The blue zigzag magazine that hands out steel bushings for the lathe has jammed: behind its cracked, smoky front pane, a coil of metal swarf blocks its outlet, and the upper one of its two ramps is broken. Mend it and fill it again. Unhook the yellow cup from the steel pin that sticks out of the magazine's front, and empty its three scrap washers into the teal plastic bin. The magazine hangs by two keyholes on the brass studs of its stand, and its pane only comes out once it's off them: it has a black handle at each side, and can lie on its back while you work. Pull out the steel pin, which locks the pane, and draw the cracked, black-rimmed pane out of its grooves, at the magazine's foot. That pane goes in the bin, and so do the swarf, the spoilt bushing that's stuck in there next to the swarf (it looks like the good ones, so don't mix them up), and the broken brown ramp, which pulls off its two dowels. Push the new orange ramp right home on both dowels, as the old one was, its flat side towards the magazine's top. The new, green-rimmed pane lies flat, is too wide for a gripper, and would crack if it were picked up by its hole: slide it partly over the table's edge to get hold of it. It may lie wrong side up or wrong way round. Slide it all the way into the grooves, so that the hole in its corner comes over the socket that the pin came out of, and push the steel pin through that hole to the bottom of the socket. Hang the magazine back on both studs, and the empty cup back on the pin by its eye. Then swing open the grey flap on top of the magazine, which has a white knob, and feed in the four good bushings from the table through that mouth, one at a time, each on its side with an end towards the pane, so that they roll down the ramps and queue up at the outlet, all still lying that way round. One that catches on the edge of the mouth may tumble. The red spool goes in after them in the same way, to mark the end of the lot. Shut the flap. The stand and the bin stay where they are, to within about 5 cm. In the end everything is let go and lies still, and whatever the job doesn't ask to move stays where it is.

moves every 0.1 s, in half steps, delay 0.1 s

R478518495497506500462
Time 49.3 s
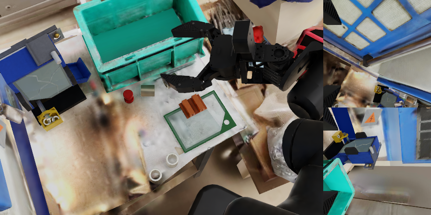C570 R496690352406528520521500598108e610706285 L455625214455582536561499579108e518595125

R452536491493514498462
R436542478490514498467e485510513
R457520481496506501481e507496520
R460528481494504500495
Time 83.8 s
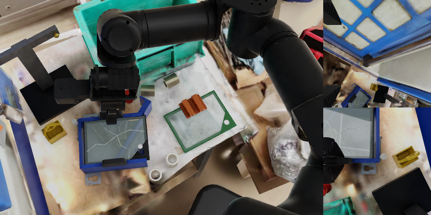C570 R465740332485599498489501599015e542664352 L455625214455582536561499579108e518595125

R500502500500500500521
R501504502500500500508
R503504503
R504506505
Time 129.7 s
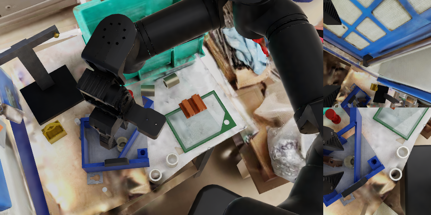C570 R471733317500600500453500412042e542651355 L455625214455582536561499579108e518595125

R500516500500498500500
R500514500
R500514500
R499514498
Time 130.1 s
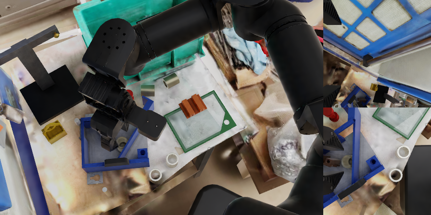C570 R471737317500600500454500411042e541653355 L455625214455582536561499579108e518595125

R500510500
R501504502
hold
hold
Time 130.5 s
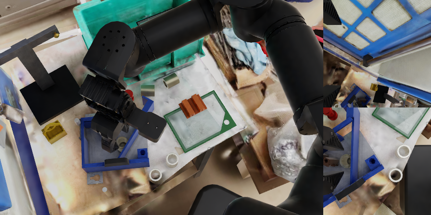C570 R471738317500600500454500411042e541653354 L455625214455582536561499579108e518595125

hold
R498516501
R498530501
R500538500
R502538499
R502538499
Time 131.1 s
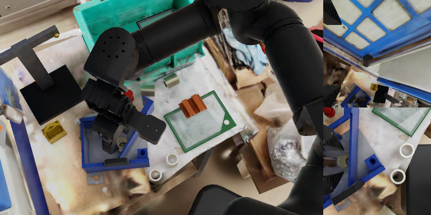C570 R471744317500600500454500411042e540655354 L455625214455582536561499579108e518595125

R500538500
R500526500
R502514499
R500504500500498500460
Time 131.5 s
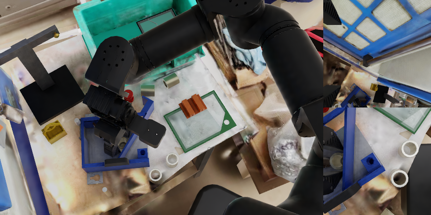C570 R471750317500600500454500411042e540658353 L455625214455582536561499579108e518595125

R498502501500498500460
R498500501500500500468
R498500501500500500473
R498500501500500500473
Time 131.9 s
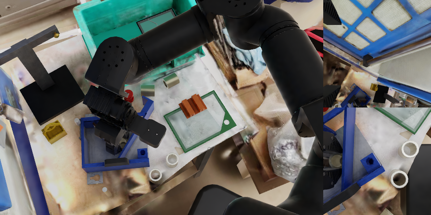C570 R471750317500600500455500411028e539657353 L455625214455582536561499579108e518595125

R498500501500500500473
R498470501
R498442501
R496424498
R494422500
R495408510496510498490
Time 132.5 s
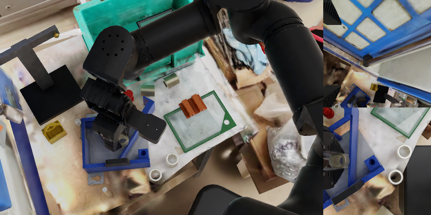C570 R472738317501600499455500411028e541653354 L455625214455582536561499579108e518595125

R497396521492520491490
R493408559495530494490
R492424589496534498490
R497446589500530500490
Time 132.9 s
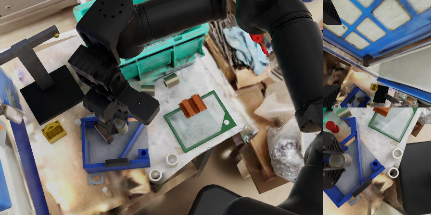C570 R472721327507600494439499421028e544647356 L455625214455582536561499579108e518595125

R497462576501524502490
R498468568500522500490
R498478547500514500490e510476502
R498478547500512503490e510474502
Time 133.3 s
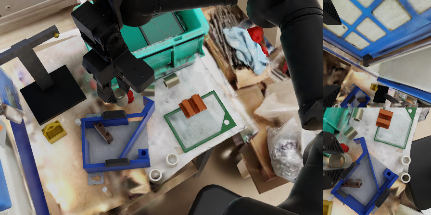C570 R472716339506600493429500430028e548645357 L455625214455582536561499579108e518595125

R501476562501516502490
R501474575503522500490
R499482545501514502490
R499482545501514502490
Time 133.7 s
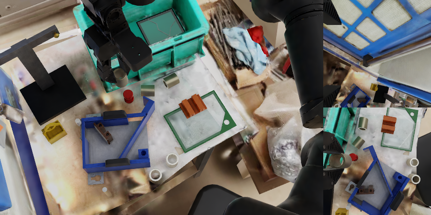C570 R473712350505600493421500438028e550641358 L455625214455582536561499579108e518595125

R500478558501516502490
R500474574501520502490e499476498
R498482547501514502490e499476498
R500490550503514500490
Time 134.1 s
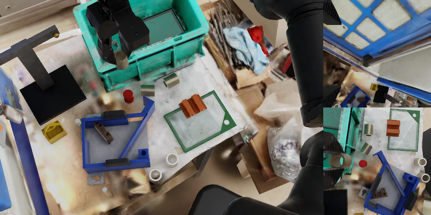C570 R473709361504600493415500448028e550640358 L455625214455582536561499579108e518595125

R500496561501518502490
R501500575501522502490
R501502541500512500490
R498528520500506500490
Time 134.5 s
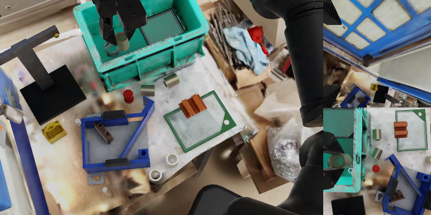C570 R473708374503600494409500459028e548639357 L455625214455582536561499579108e518595125

R499554517500504500490e483506496
R504570523502506499490e482514494
R506570516
R503572503
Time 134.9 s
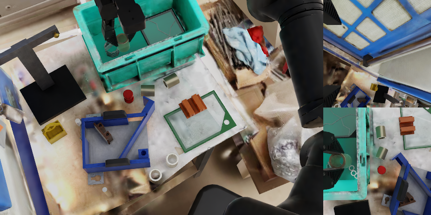C570 R473719377502600495408500462028e546641357 L455625214455582536561499579108e518595125

R503574497
R502548499
R502544499
R499548498
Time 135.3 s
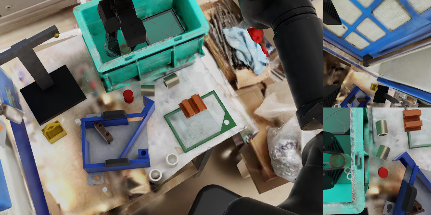C570 R473732378502600495407500462028e543646356 L455625214455582536561499579108e518595125

R503550497
R502540499
R500532500
R502518499
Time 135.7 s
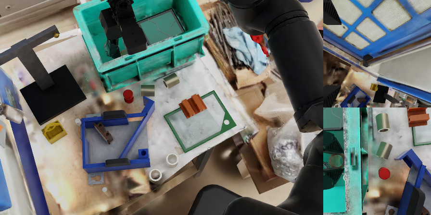C570 R473740378502600495407500462028e541649355 L455625214455582536561499579108e518595125

R502516499
R499516498
R500516500
R500512500
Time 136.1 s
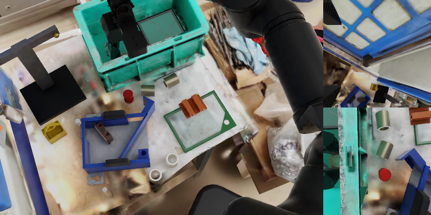C570 R473744378502600494407500462028e540651354 L455625214455582536561499579108e518595125

R500512500
R499514498
R499514498
R500508497
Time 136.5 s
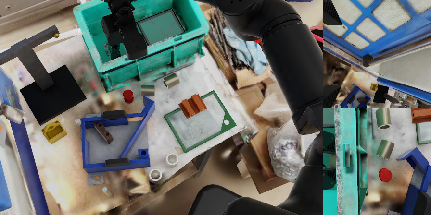C570 R473747378502600495407500462028e539652353 L455625214455582536561499579108e518595125

hold
hold
hold
hold
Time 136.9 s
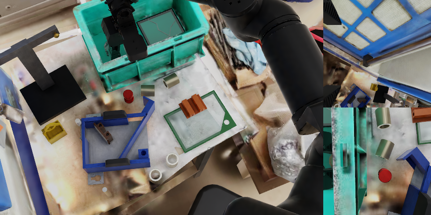C570 R473747377502600494408500462028e538653353 L455625214455582536561499579108e518595125

R498498501500500500514
R498498501500500500513
R500500500500500500511
R499500498500500500505
hold
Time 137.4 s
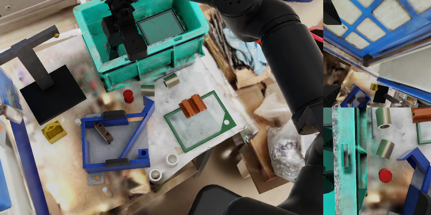C570 R473747378502600495407500462039e538652353 L455625214455582536561499579108e518595125

hold
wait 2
R500454500
R500410500
R494386502
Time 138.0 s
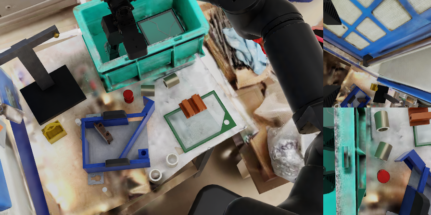C570 R474739377504600494407502462039e541649354 L455625214455582536561499579108e518595125

R493384501
R491388492500498503500
R487390482
R482430457500492503500
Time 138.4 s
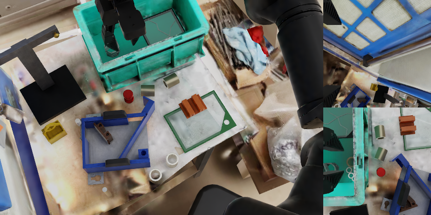C570 R474717376504600494408501462039e546641357 L455625214455582536561499579108e518595125

R479468439498488504500
R482490433498486501500
R485502436500488500500
R482510433501488502500
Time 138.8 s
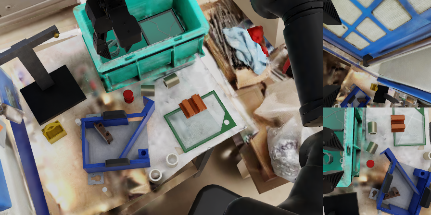C570 R470714365503600494411500455039e548638357 L455625214455582536561499579108e518595125

R484516429501488502500
R486516428501488502489
R487518429501488502489
R487518429501488502491
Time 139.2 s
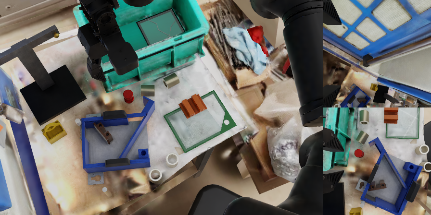C570 R467717351502600495414499449035e547638357 L455625214455582536561499579108e518595125

R490518430503490500500
R493520427503490500500
R493520427503490500500
R494524429503490500500
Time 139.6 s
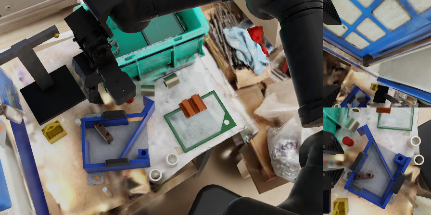C570 R464720335501600497418500443029e544638356 L455625214455582536561499579108e518595125

R493526430504490502500
R495524436504490502500
R498516457501492502500
R500526479
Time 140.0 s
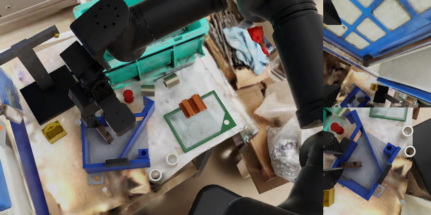C570 R463724323500600500422500437029e541639355 L455625214455582536561499579108e518595125

R501534492
R503536492
R502528493
R502524496
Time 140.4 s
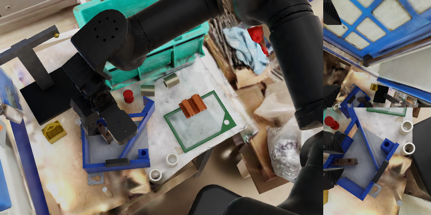C570 R463730321500600499422499437029e539641354 L455625214455582536561499579108e518595125

R500520497
R499516498
R499516498
R500516500
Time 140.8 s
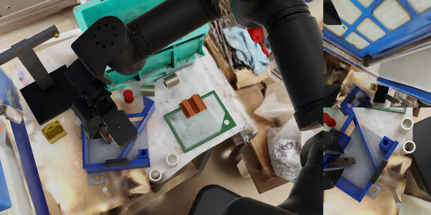C570 R462733321500600499422499437029e539642354 L455625214455582536561499579108e518595125

R502516499
R500510500
R500506500
hold
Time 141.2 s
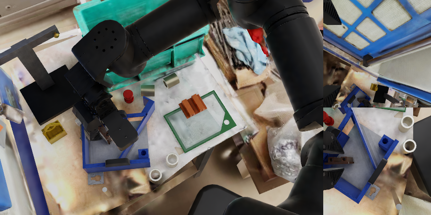C570 R463735320500600499422500437029e538643354 L455625214455582536561499579108e518595125

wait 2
R500518503
R501532502
R504540499
R504538499
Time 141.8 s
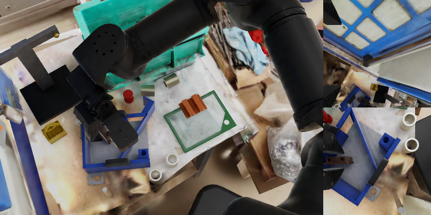C570 R462740320500600500422499437029e537645353 L455625214455582536561499579108e518595125

R503538500
R503540500
R503528500
R503514500
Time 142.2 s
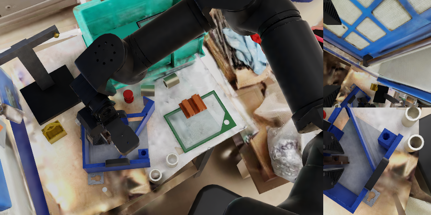C570 R463747320500600499422499437029e536647353 L455625214455582536561499579108e518595125

R500504500502500499471
R501502502502498499472
R501500502500498500481
R501500502500500500483
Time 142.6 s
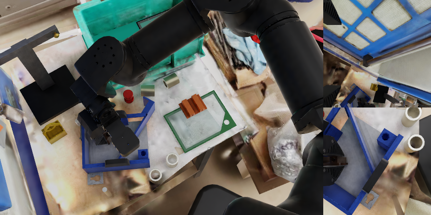C570 R463748320500600500423500437018e536648353 L455625214455582536561499579108e518595125

R501500502500500500483
R501500502500500500483
R501472502
R501442502
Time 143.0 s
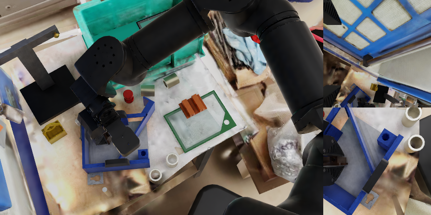C570 R463747320501600500423500437018e536647353 L455625214455582536561499579108e518595125

R496424501
R494422500
R485414507500502503490
R475404516498502504490
